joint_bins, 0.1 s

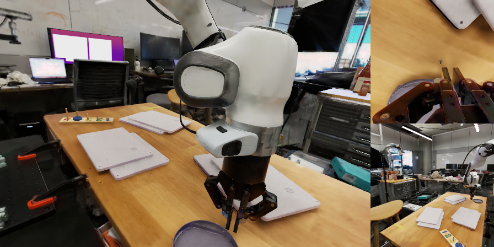R joints -11 39 -32 -119 38 148 86, 396 -415 27, -1 -1 -100, 39 -92 1, 7. Camera 107 -541 333, 67 66 -34, 72 -69 8

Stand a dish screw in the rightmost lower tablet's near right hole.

128 128 128 128 128 128 128 23
